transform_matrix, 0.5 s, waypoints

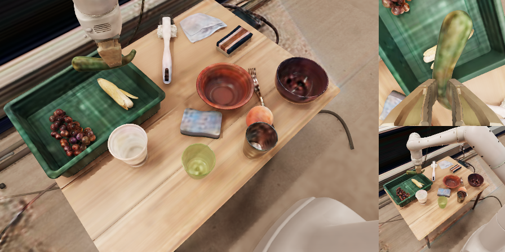R 720 120 167, 1 0 -100, 90 -44 0, 25. Camera 297 271 618, 33 -31 -89, -69 -72 -1
matrix: 0.443 0.897 0.006 0.720 0.897 -0.443 0.001 0.120 0.004 0.005 -1.000 0.167; gripper: 0.025

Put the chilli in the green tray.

matrix: 0.615 0.788 -0.004 0.747 0.788 -0.615 0.004 0.200 0.000 -0.006 -1.000 0.131; gripper: 0.000
